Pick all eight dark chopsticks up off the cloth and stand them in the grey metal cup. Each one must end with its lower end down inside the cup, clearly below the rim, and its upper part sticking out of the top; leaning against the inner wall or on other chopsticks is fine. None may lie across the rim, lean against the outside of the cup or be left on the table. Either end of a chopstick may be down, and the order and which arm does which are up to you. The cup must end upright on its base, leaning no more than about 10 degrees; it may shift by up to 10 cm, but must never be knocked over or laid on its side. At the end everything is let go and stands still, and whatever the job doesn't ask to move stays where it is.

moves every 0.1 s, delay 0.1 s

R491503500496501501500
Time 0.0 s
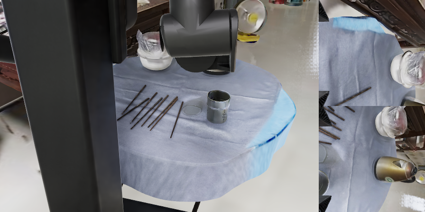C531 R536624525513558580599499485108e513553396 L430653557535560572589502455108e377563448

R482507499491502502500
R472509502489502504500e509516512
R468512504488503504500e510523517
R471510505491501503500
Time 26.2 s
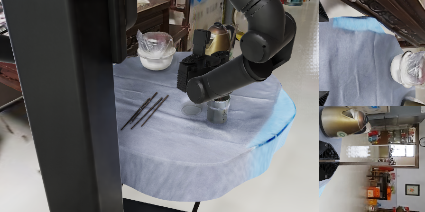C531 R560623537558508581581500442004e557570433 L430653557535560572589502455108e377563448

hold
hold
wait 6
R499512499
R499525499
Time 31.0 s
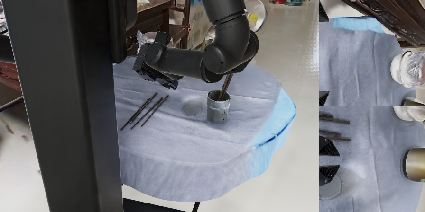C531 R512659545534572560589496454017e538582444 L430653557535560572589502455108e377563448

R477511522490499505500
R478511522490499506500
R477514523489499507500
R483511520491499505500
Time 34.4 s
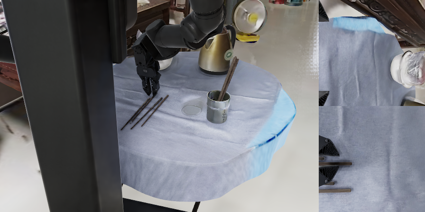C531 R493681567510596524592500461017e527579490 L430653557535560572589502455108e377563448

R499505500
hold
Re502498504
Re502498504
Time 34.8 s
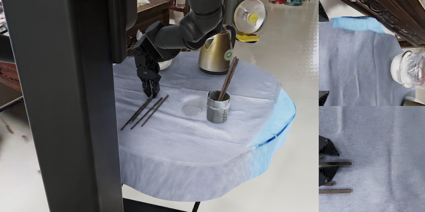C531 R493682567510597524592500461017e527579491 L430653557535560572589502455108e377563448

hold
hold
hold
hold
R500500499499500500483
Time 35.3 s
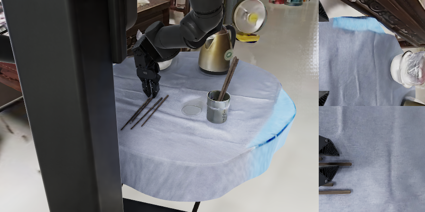C531 R493682567510596524592500461017e527578492 L430653557535560572589502455108e377563448

R500500499499500500483
R500500499500500500489
hold
R502486499502500498500
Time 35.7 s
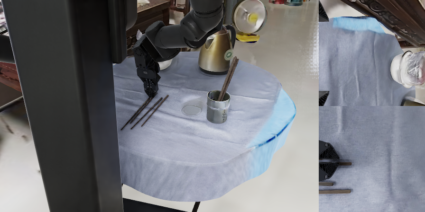C531 R493682567510597524592500461005e528578491 L430653557535560572589502455108e377563448

R505472499505501497500
R509457499510502496496
R516449497513503494496
R520447495514502494496
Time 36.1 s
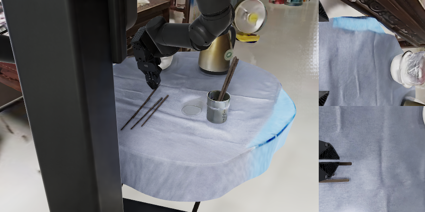C531 R497669567517593533591497459005e535579485 L430653557535560572589502455108e377563448

R524448494514502494496
R529450493513503493496
R530452491513503494496
R533454490513502494496
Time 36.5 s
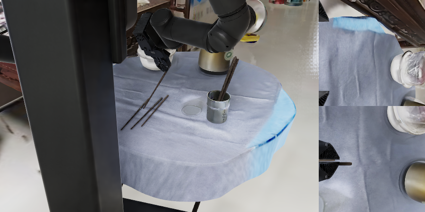C531 R508648565528582549589496455005e547579473 L430653557535560572589502455108e377563448

R536456489513502493496
R539458488513503493496e523490466
R540460487513503493496e521489463
R543463485513503493496
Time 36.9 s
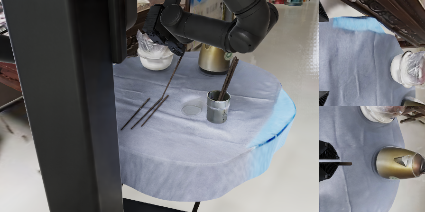C531 R524630561538568563587496451005e558574462 L430653557535560572589502455108e377563448

R544464484514503493496
R545467482514503493496
R545470481514503492496e517478462
R540478482512503493496e510483465
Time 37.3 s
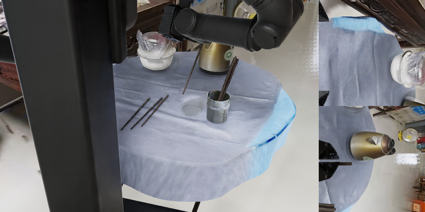C531 R542615556548548573585497447005e567566449 L430653557535560572589502455108e377563448

R533486481510503494496
R528488485508502495496
R520493489505501496496
R517494491506501496496e499495486
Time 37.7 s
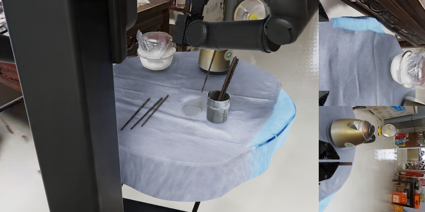C531 R555609549554533578583498444005e570560439 L430653557535560572589502455108e377563448

R515496491506501497496e495498485
R514499490504502498496
R511497493504502498496
R508497495503501498496
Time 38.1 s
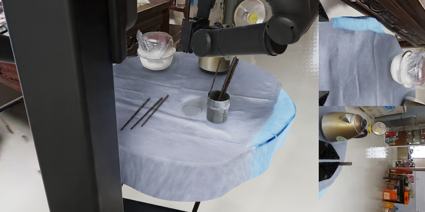C531 R560607546556525579582499442005e570559435 L430653557535560572589502455108e377563448

R508498496503501498496
R508497497503501498496
R507498496503501499496
R507497496503501499496e495501491
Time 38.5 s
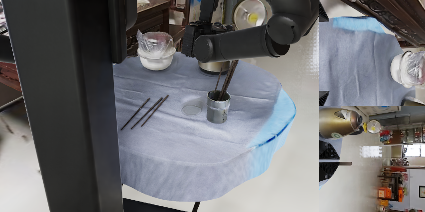C531 R563606544557520579581500441005e570558433 L430653557535560572589502455108e377563448

R506498497e494501491
R503500499
hold
hold
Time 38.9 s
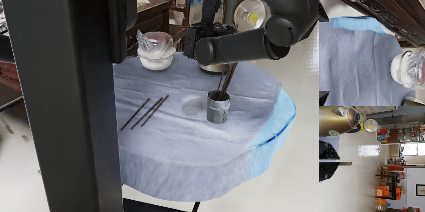C531 R564606543558519579581500441005e568559431 L430653557535560572589502455108e377563448

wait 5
R499512499
R499524498
R498534496
R497533496
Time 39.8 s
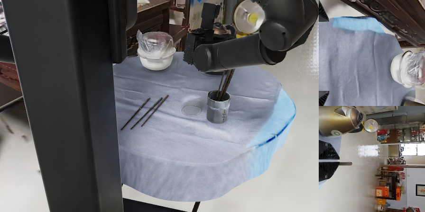C531 R564612543558518579581500441005e565562431 L430653557535560572589502455108e377563448

R497528496
R498515498
R499512499
R498513499
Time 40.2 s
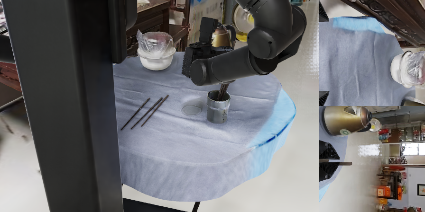C531 R564621542558518579580500441005e560567431 L430653557535560572589502455108e377563448

R498514498e488508498
R498511499e489506498
R500509498
R500508498
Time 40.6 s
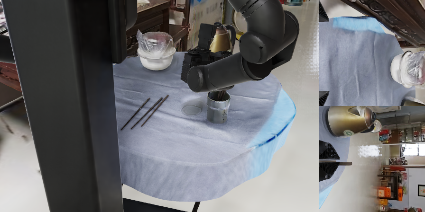C531 R563626541558518579581500441005e556569431 L430653557535560572589502455108e377563448

R500507499
R500507499
R499507500
R499504500
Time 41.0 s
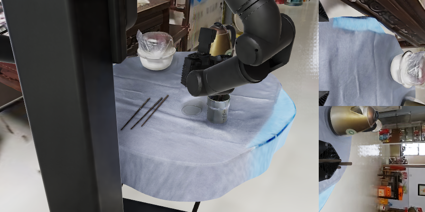C531 R563629541558518579580500441005e554571431 L430653557535560572589502455108e377563448

hold
hold
hold
R499499500501499500514
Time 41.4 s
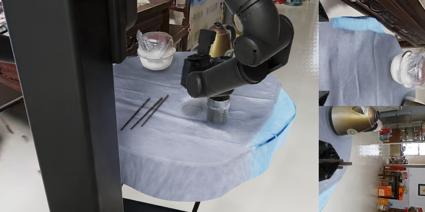C531 R563630541558518579580500441005e554571431 L430653557535560572589502455108e377563448

R499500499500499500514
R492500493497499501511
R485498488494499503500
R474503488489498507500
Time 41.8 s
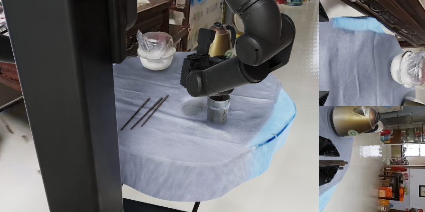C531 R561629539557521579581499441016e555570431 L430653557535560572589502455108e377563448

R468507490486497509500
R464509497486496509500
R465512502487497508500
R473508504491498506500
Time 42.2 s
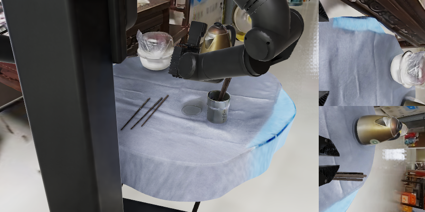C531 R550633536552540575583497444017e558567428 L430653557535560572589502455108e377563448

R473510507492498506500
R471515509490498507500
R469515511490498507500e484515509
R471515513491498506500e481516511
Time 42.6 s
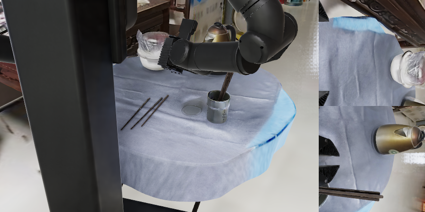C531 R537640538544558568585496448017e555570433 L430653557535560572589502455108e377563448

R472517514491499506500
R473517515491499506500
R484510511495499504500
R485511511495499504500
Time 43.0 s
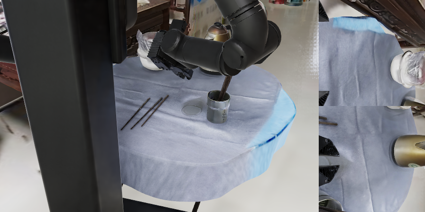C531 R526647543537570561587497450017e549577439 L430653557535560572589502455108e377563448

R479519511491498505500
R474520516491498505500
R486511512495500503500
R486513512494500504500
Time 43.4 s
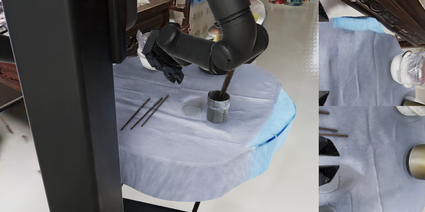C531 R517654547531579553588497453017e543581446 L430653557535560572589502455108e377563448

R482521512491499505500
R479521517490498506500e479509527
R482522516490498506500
R485520514491499506500
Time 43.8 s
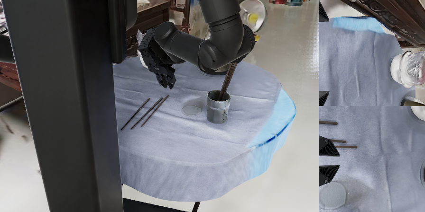C531 R509662550523587543590498456017e537584455 L430653557535560572589502455108e377563448

R489518512491499505500
R493512510494500504500
R496510508496500503500
R497511504495499503500e503497518
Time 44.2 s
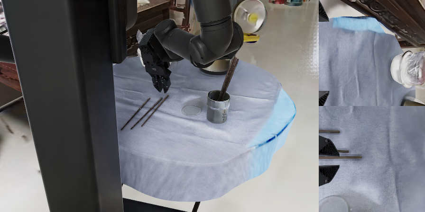C531 R505668554517593534591499458017e533585464 L430653557535560572589502455108e377563448

R498510504495499502500e505497518
R501507505497500501500
R499507504497500501500
R497507503497499502500
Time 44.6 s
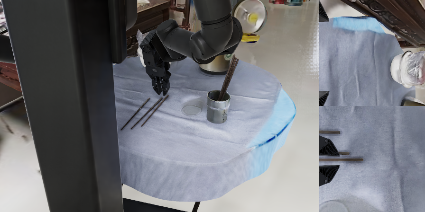C531 R503673555514595527591499459017e534584470 L430653557535560572589502455108e377563448

R498507503498499502500e504497512
R499507503497500502500e505496512
R501504502
R501501502
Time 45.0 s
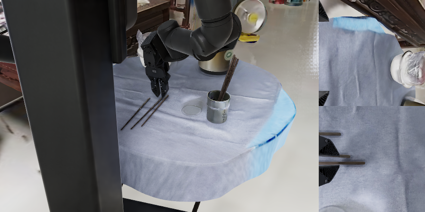C531 R502675556510597524591500459017e534583474 L430653557535560572589502455108e377563448

hold
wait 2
R504501510
R508502519
R509500520
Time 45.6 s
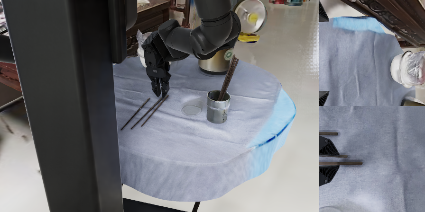C531 R503676558510597523592500460017e534582477 L430653557535560572589502455108e377563448

R507504516
R505507513
R506508510
R504506508e504494512
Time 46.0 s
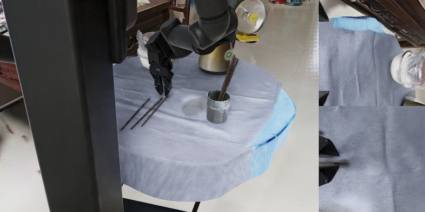C531 R506678564510597523591500459017e533581482 L430653557535560572589502455108e377563448

R504505507e505494511
R505503506
R504504502
R501506501
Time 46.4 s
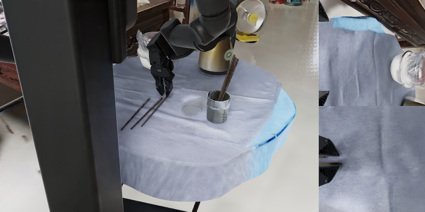C531 R507680566510597523591500459017e534579486 L430653557535560572589502455108e377563448

R501508501
R500505501
R500502500e504498503
Re505498503
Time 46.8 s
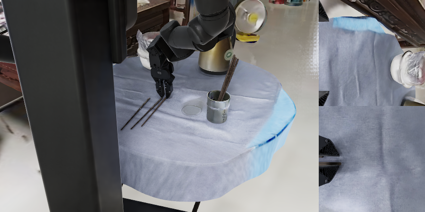C531 R506682566510597523591500459017e533579487 L430653557535560572589502455108e377563448

R504500500
R504500500
R503500500
R502500500
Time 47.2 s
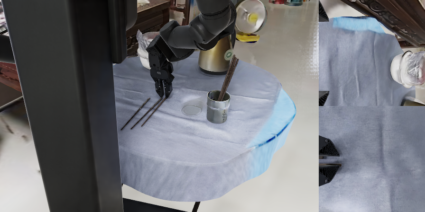C531 R506682567510597523591500460017e534579488 L430653557535560572589502455108e377563448

hold
R501500500501500500483
R500500499500500500483
R499500499500500500490
R498500499
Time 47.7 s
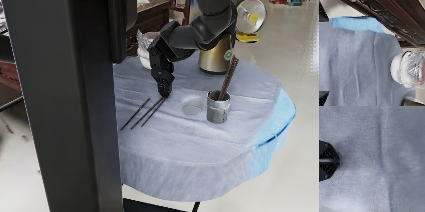C531 R507682567511597524591500459005e535579487 L430653557535560572589502455108e377563448

R501487500503500498500
R503473500505501497500
R509458499509502495496
R514448498512502494496
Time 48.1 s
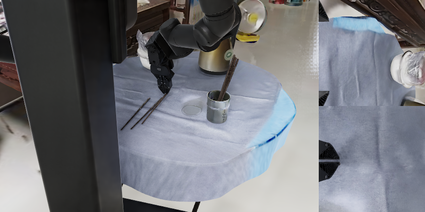C531 R508675566515595528591498458005e538579483 L430653557535560572589502455108e377563448

R518446496513502494496
R520447495514503494496
R524448494514503493496
R526450492513502493496
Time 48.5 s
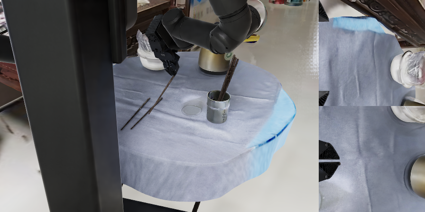C531 R516653565525586545589498455005e548579471 L430653557535560572589502455108e377563448

R530452492513502493496
R532452492513503493496
R534454490513503492496e517490468
R535455489514503492496e516489465
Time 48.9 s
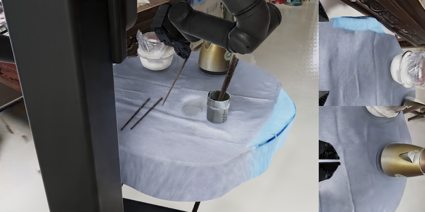C531 R528633563536572559587497451005e558574460 L430653557535560572589502455108e377563448

R536459485514503493496
R538460485514502492496
R540463483514503491496
R541465481515503491496e514477464
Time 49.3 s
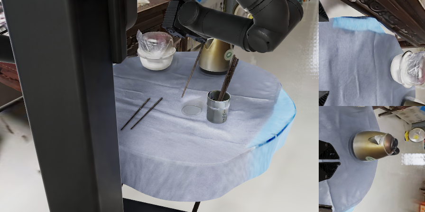C531 R544615558546554571585497447005e565568447 L430653557535560572589502455108e377563448

R534474480514502492496e508481466
R528484481510503494496
R521490485507502495496
R516492491506501496496
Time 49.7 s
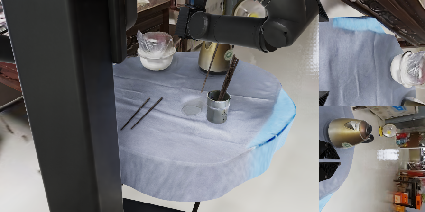C531 R556605551553535577583499444005e569561436 L430653557535560572589502455108e377563448

R512495491505501496496
R511496491505501496496
R510497492505501497496e495499488
R509498493504501498496e494500489
